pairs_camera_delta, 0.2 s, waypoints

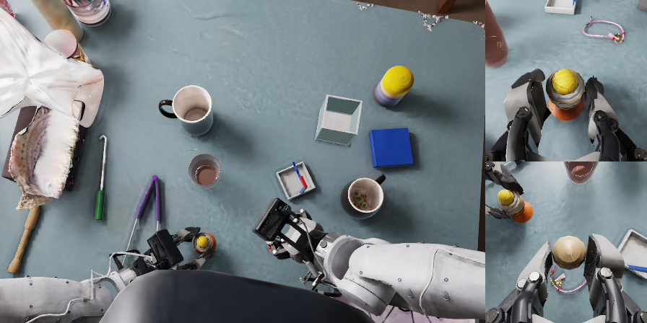R 49 117 928, -65 -26 72, 56 -80 22, 36. L -82 167 984, 80 -44 40, 55 81 -20, 41. Camera 1039, 0 -23 -97

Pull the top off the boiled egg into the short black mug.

R: position x=+19 y=-6 z=-1 rotation rx=-0.4 ry=+1.1 rz=+3.1 grip=-6 | L: grip=-7
